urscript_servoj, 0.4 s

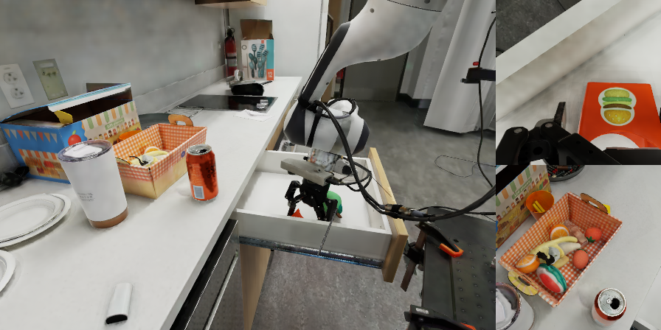R joints -2 31 -7 -131 64 150 41, 486 -41 56, 10 38 -92, 95 -31 -2, 88. Camera 301 501 547, 49 -73 -47, -84 -54 -3
servoj([-0.0422, 0.5421, -0.1174, -2.2928, 1.1101, 2.6186, 0.7172])
rq_move(0)

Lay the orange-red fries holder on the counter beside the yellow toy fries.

servoj([-0.0536, 0.5807, -0.0982, -2.2633, 1.1473, 2.6446, 0.6829])
